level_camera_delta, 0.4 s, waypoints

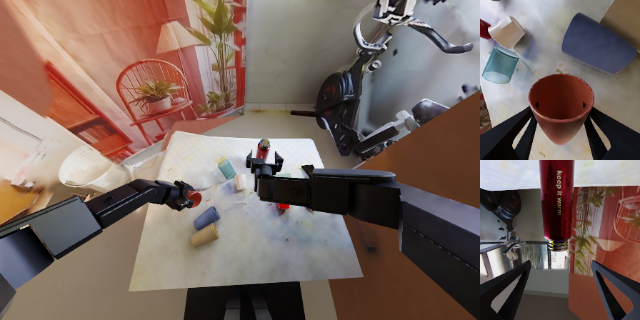R 103 551 353, 8 19 98, -100 0 8, 98. L -221 671 196, 44 89 14, -39 33 -86, 64. Base. Camera 760, 0 87 50, 100 0 0

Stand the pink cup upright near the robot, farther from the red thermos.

R504499501500501500502 L479490480496467457459 B500500500
